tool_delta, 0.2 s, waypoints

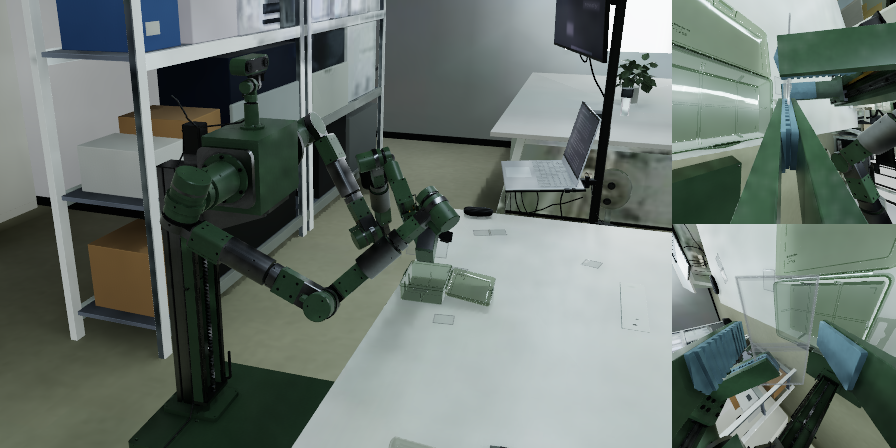R 248 679 1686, 15 71 69, -22 70 -68, 66. L 218 671 1716, 26 61 -75, -22 -71 -66, 1. Base. Camera 822, 0 34 94, 100 0 0

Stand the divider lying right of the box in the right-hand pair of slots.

R499501498500500500501 L500500500500500500499 B500500500
